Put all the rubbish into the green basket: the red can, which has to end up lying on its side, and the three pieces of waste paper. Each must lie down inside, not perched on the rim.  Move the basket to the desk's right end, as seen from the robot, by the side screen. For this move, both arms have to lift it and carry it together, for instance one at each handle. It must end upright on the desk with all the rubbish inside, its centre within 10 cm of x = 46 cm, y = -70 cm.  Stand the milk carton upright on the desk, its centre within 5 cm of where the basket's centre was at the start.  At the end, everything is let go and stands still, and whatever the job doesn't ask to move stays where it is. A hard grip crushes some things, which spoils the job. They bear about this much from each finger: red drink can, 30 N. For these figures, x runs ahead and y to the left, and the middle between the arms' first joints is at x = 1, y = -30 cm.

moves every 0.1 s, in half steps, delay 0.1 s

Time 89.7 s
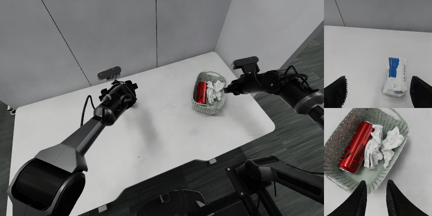C560 R567628351490583555596495526021 L449636352468571563590502544070

L479492466488498498500
L482498474493500497500
L484502479
L484504481497504497500
L490502488499506497500
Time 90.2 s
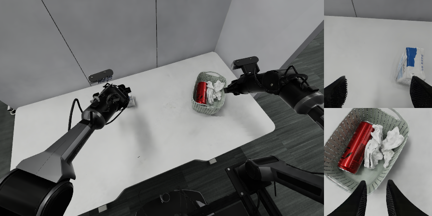C560 R567628351490583555596495526021 L444636346467576557589505545070

L493500491499506497500
L493498491
L493498491
L495498492501504496500
L498496495
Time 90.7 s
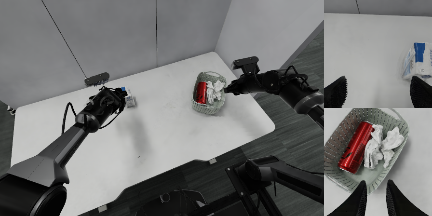C560 R567628351490583555596495526021 L441637343468576556590506543071

L501494498
L504492500
L506492500
L506492500
L504494501
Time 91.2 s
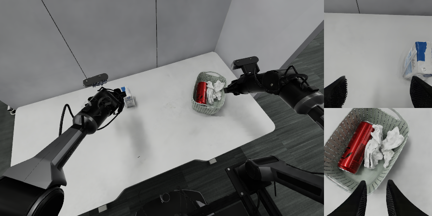C560 R567628351490583555596495526021 L440637343470577557591505542071

L502496501
hold
hold
hold
hold
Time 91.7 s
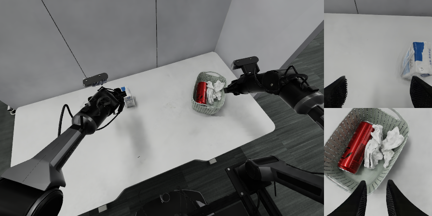C560 R567628351490583555596495526021 L441637343471577557591504542071

hold
hold
hold
hold
hold
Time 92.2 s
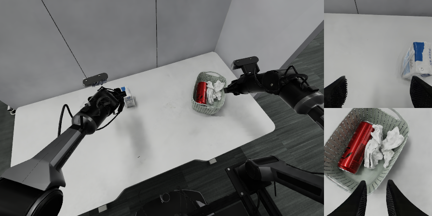C560 R567628351490583555596495526021 L441637343470577557591504542071

hold
hold
hold
hold
hold
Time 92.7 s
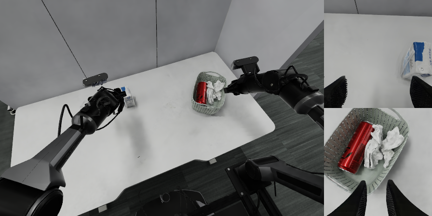C560 R567628351490583555596495526021 L441637343470577557591504542071

done
